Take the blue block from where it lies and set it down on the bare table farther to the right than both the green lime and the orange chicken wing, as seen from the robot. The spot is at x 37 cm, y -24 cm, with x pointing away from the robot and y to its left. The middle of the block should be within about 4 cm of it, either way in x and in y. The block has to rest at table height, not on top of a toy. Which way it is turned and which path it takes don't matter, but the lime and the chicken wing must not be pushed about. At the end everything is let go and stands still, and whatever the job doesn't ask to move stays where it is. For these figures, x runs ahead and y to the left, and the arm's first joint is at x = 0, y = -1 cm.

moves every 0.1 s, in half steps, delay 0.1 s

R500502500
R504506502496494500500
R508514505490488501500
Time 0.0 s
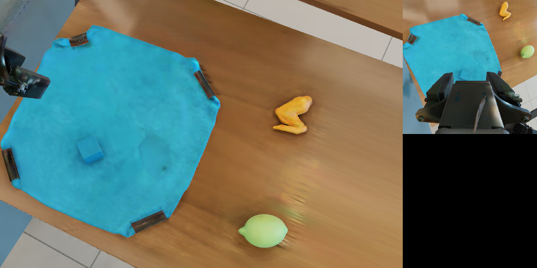C568 R449628320552584517433527569048

R508526505484482503500
R510532505482476504500
R516538503479474506500
R518542502477472506500
R518546502475470508500
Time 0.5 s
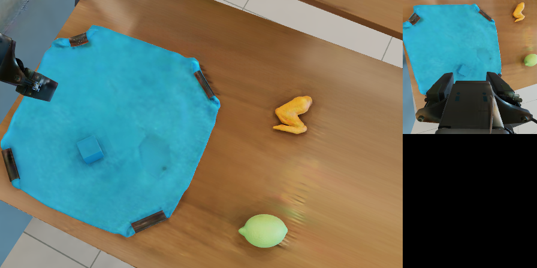C568 R449636320544589514418534546048

R518550500475468510500
R520552498475466512500
R520554496475464514500
R520554496479466514500
R521554494481466516500
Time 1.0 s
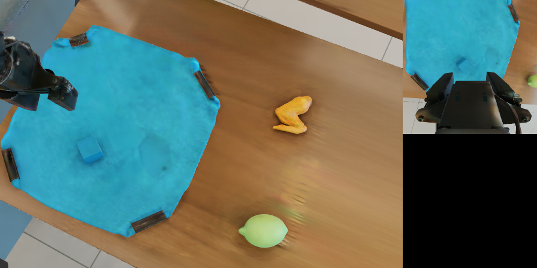C568 R452648320529595508405529508048

R519554492481466516500
R521552490485468517500
R519548488487470517500
R517544487491472515500
R517542487493474515500
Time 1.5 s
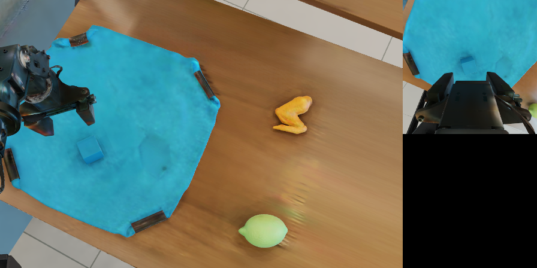C568 R454659318513599503404513474048

R515538487493478513500
R515532489497482512500
R513528491497482512500
R513522491497486510500
R510516495499492506500
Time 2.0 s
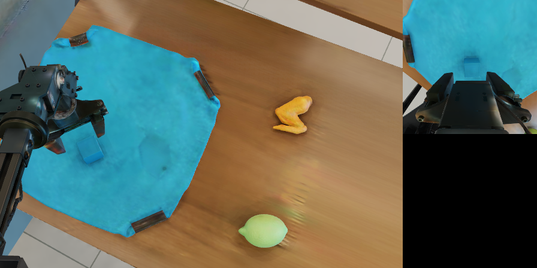C568 R456666315501600501410501456048

R508512497
R506508499
R506506501
R506506499
R506504499
R506504499
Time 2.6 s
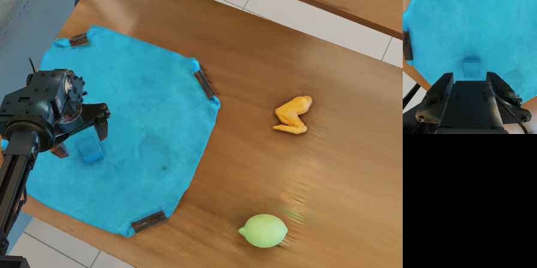C568 R456667315500600500411500455048

R504504500
hold
hold
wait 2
R500510498
R496520496
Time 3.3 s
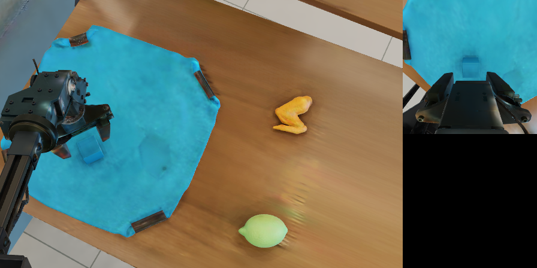C568 R457668315500600501411500455048

R496530496
R498530498
R498528498
R498518498
R498514500
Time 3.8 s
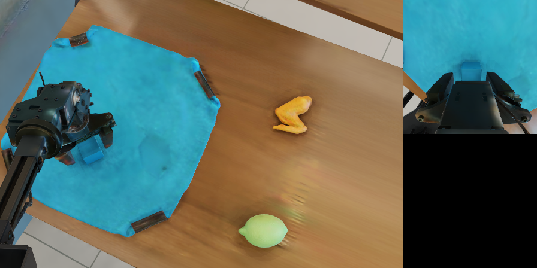C568 R457675314500600500411500455048

R498514502
R498516502
R498512502
R498510500
R500512502
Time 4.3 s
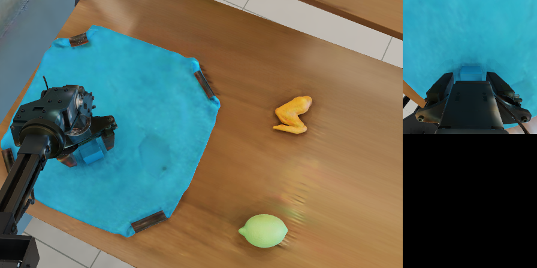C568 R457678315500600501411500455048

R498510502
R498506500
hold
hold
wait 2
R500502500500498500460
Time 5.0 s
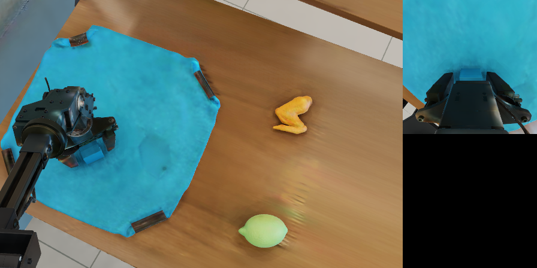C568 R457679315500600500411500455048

R500500500500498500460
R500500500500500500466
R500500500500500500472
R500500500500500500472
R500500500500500500472
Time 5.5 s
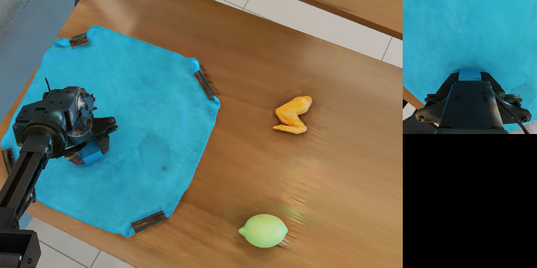C568 R457679315500600501411500455028

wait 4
R500486498500504500490
R502472498500510500490
R516458499502518500490
R530446501504524500490
R550450498504528500490
R562456499506528499490
R569470496504530498490
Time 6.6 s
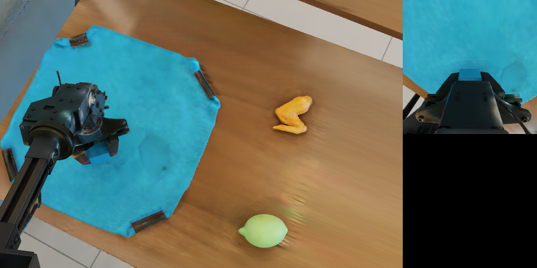C568 R464671312499600498404499471028

R573478494504530498490
R575486492504530500490
R575490492502530500490
R575494490500530500490
R573496490502528498490
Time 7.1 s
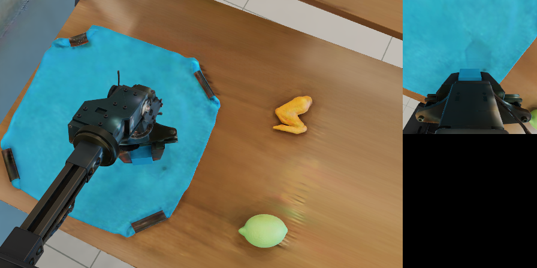C568 R481669310499600500400499495028

R573496490502528498490
R575496490500528500490
R575498490500528500490
R575498490500528500490
R575498488500528500490
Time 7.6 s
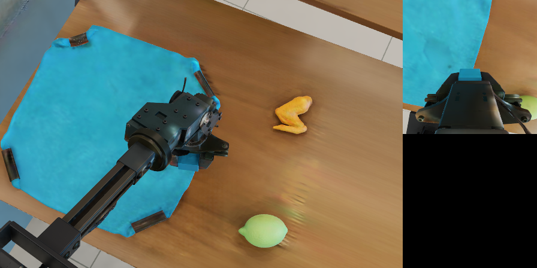C568 R498669308499600500401499516028

R575498488502528498490
R573498488500528498490
R573498488500530500490
R575498488500528500490
R575500486500528500490
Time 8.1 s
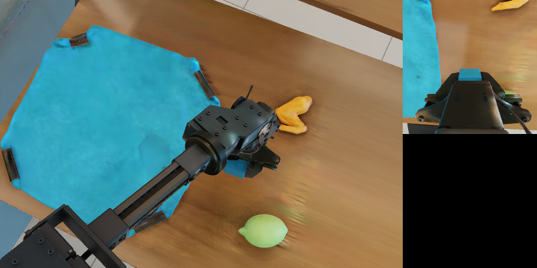C568 R515669306500600500407500538028

R575500486500528500490
R573500486502530498490
R575502486502530498490
R573502486500528500490
R573510486500528500490
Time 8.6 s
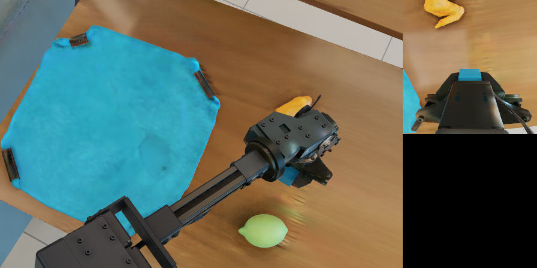C568 R532669303500600500419500558028

R571516486500528500490
R563530487500522500490
R557538487502516500490
R539538491500510500490
R523532494
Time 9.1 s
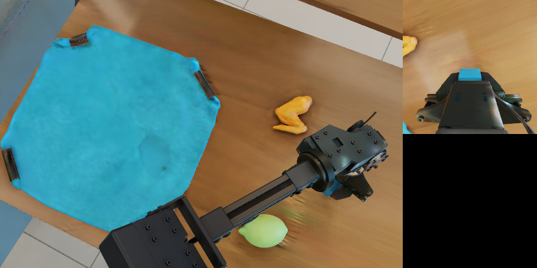C568 R545677301498600499429499570028

R512522497
R510514499
R506510499
R504510498
R504510496
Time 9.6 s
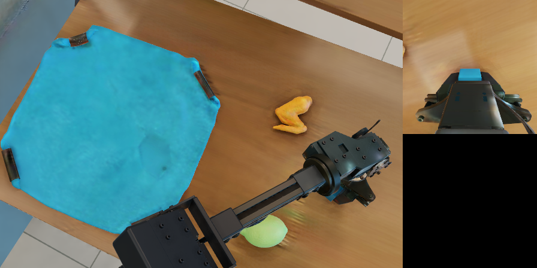C568 R546679301499600500429500570029

R504508498
R504508498
R504506498
R504508496500502500519
R504506496500502500519
R504506496500502500516
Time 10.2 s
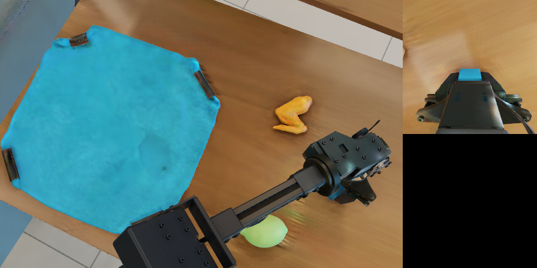C568 R547681301499600500429500571044

R504500496
R504496498
R502496500
hold
R504490500
R508480505
R508466505
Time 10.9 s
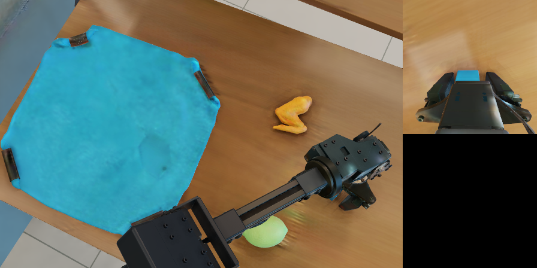C568 R548680301500600500430500571046

R508454505
R503448508
R499444510
R486448523
R477452534
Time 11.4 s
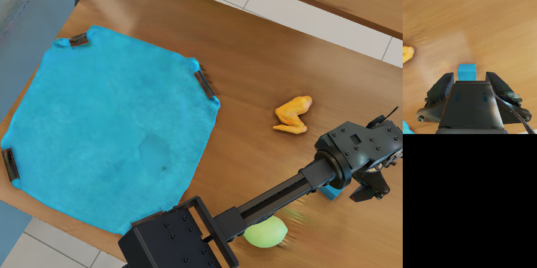C568 R549670301499600500432500573046

R477464530
R482476527
R484484521
R486486519
R486484519
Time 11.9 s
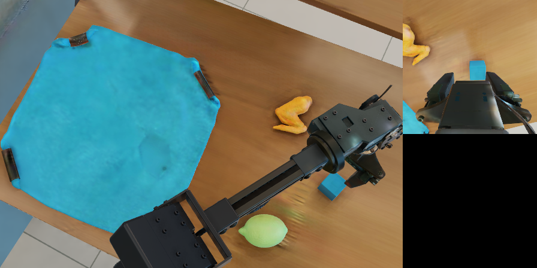C568 R546666305499600500432500573046

R484484519
R487486517
R491488511
R493492507
R496492506
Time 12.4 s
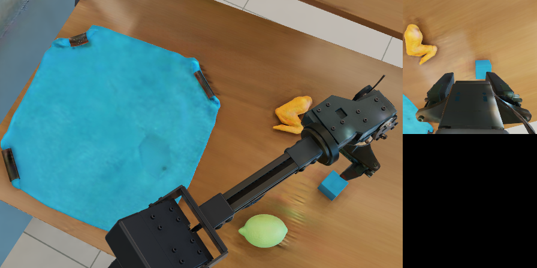C568 R544665307499600500431500573046

R496492506
R496494506
R498496504
R498496502
hold
hold
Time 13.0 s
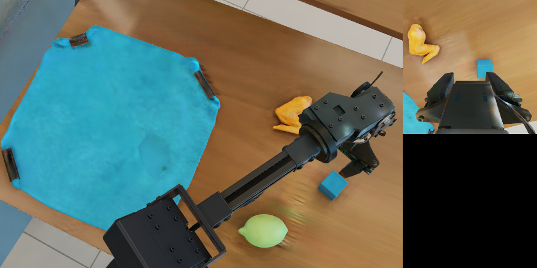C568 R544664308500600500431500572046

hold
hold
hold
hold
hold
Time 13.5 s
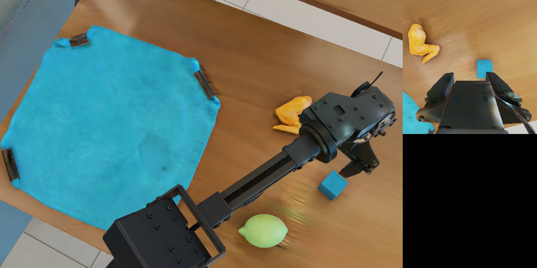C568 R544664308500600500431500572046

hold
hold
hold
hold
hold
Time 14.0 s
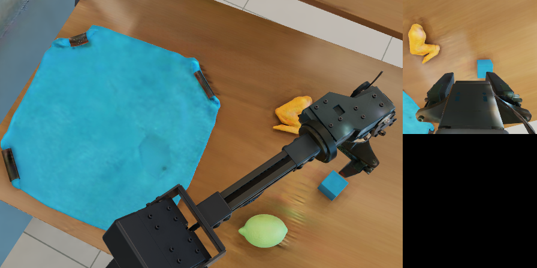C568 R544664308500600500431500572046

done
